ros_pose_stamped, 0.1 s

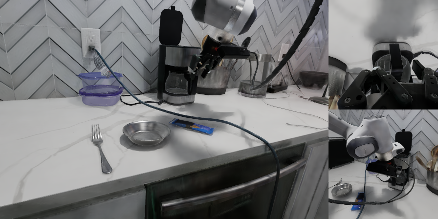R 658 -238 140, 46 2 -89, -4 100 1, 55. Camera 49 325 262, 79 -53 -32, -54 -84 6
pose: {position: {x: 0.6576, y: -0.2382, z: 0.1396}, orientation: {x: -0.018, y: 0.971, z: 0.007, w: 0.238}}
gripper: {position: 0.0551}

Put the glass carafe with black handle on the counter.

pose: {position: {x: 0.6727, y: -0.2394, z: 0.1205}, orientation: {x: -0.019, y: 0.970, z: 0.003, w: 0.244}}
gripper: {position: 0.0549}
